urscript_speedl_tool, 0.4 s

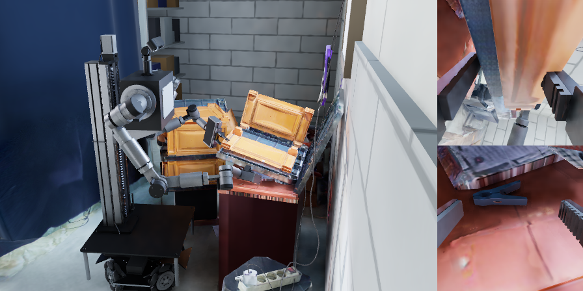R 170 800 1706, 47 51 72, 84 -1 -54, 69. L 41 695 1934, 56 23 -80, 22 -97 -12, 40. Camera 840, 0 34 94, 100 0 0

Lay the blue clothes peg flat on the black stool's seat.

speedl(in_tool([-0.002, -0.026, 0.063, -0.09, 0.01, 0.07]), a=5) # right
rq_move(62) # right
speedl(in_tool([0.000, 0.000, 0.000, 0.00, 0.00, 0.00]), a=5) # left
rq_move(255) # left
